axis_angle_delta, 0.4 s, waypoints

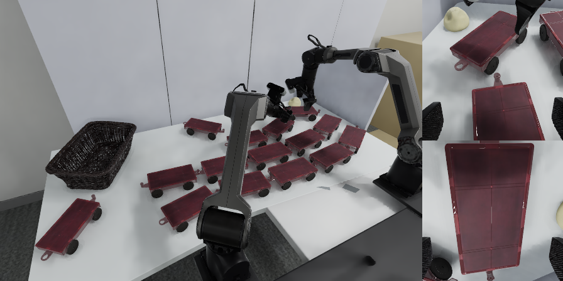R 488 -353 91, 12 -18 -98, 91 -38 18, 99. L 436 -180 104, 28 -83 -48, -96 -29 -6, 93. Camera -229 435 569, 74 -33 -58, -41 -91 0

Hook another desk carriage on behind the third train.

right position: -0.1 -0.2 0.3; rotation: -0.90 0.05 -0.44 1.1; gripper: 9.9
left position: 0.5 -2.1 -0.5; rotation: -0.54 0.12 0.83 4.9; gripper: 9.4
